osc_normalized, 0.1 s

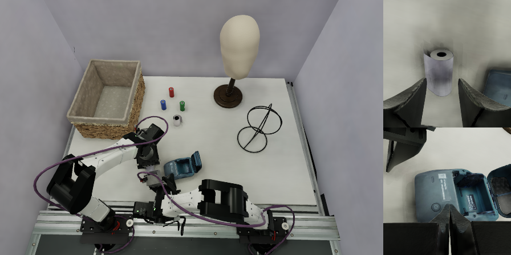R 184 60 58, 98 -3 -20, 6 -89 45, 0. L 237 158 38, 27 7 -96, 23 -97 -1, 39. Camera -134 -28 991, 51 1 -86, 2 -100 0

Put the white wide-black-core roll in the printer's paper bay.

[0.000, 0.000, 0.000, 0.000, 0.000, 0.000, 1.00, 0.028, -0.013, 0.080, -0.011, -0.070, -0.032, 0.17]
